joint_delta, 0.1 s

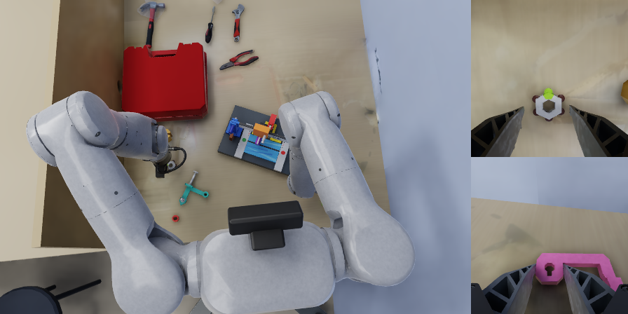R joints -2 -102 -97 -107 -64 -44 23, 221 -388 12, 5 -82 -57, -100 -6 0, 26. L joints -27 -69 86 -105 114 -8 15, 340 251 38, 1 0 -100, 100 -7 1, 45. Camera 22 50 1057, 30 -3 -95, -10 -99 0

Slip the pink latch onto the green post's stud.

R561496506439496510499474 L500500500500500500500501
